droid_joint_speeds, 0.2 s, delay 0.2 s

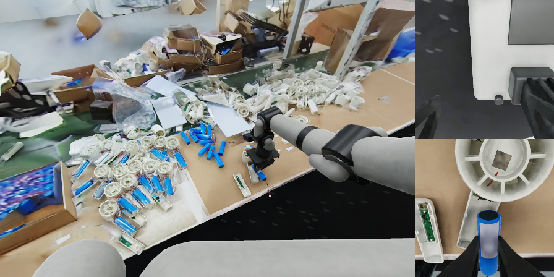R joints -38 3 -34 -42 24 69 -11, 530 -140 49, -3 2 -100, 38 -92 -3, 18. L joints 51 17 -1 -95 1 42 1, 77 186 -209, 0 0 -100, 0 -100 0, 89. Torso joints 701. Base. Camera 64 62 694, 70 -1 -72, -1 -100 0

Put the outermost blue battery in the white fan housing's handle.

[-0.01, -0.01, 0.00, 0.00, 0.00, 0.00, 0.02, 1.00, 0.00, 0.00, 0.00, 0.00, 0.00, 0.00, 0.00, 0.01, 0.000, 0.000, 0.000, 0.00]
